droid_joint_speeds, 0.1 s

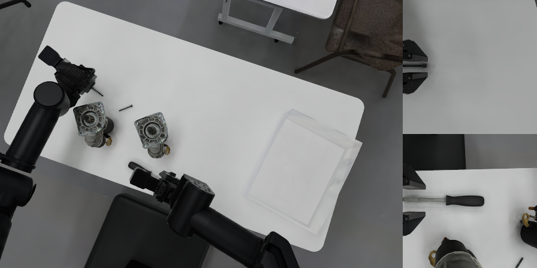R joints -63 -31 91 -111 -53 61 8, 336 13 80, 4 37 -93, 100 -8 1, 32. L joints -42 24 -25 -46 111 15 78, 554 380 50, 6 17 -98, 96 -27 1, 17. Camera 430 -98 1156, 9 4 -99, 36 -93 0

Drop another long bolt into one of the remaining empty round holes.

[0.00, 0.00, 0.00, 0.00, 0.00, 0.00, 0.00, 0.70, -0.13, -0.09, -0.08, 0.42, -0.07, 0.05, -0.28, 0.84]
